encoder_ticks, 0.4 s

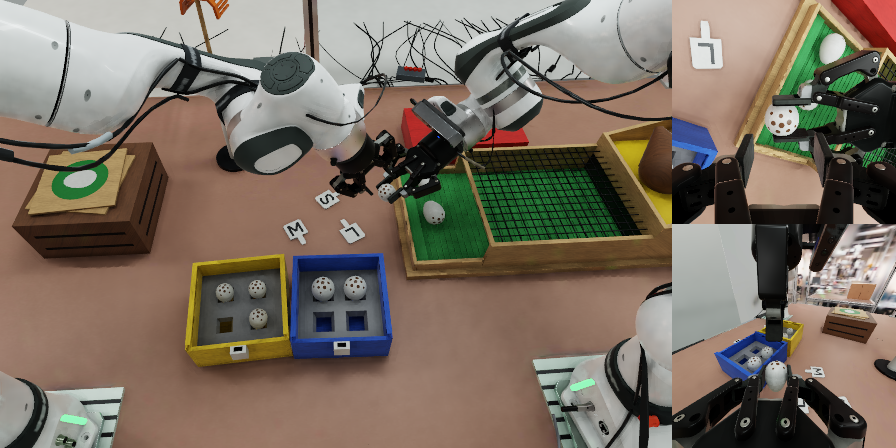R joints 6 20 15 -124 65 108 -141, 387 -136 192, -45 80 -41, 87 49 0, 37. L joints -23 22 -37 -111 27 157 -107, 370 -110 247, 24 -44 -87, 43 -76 50, 50. Camera -195 7 869, 60 -4 -80, -7 -100 0
2115,2271,2220,639,2786,3275,440,37,1786,2301,1626,780,2353,3837,834,50

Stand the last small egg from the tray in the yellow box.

2118,2273,2217,639,2786,3275,441,36,1789,2294,1625,773,2352,3837,834,50
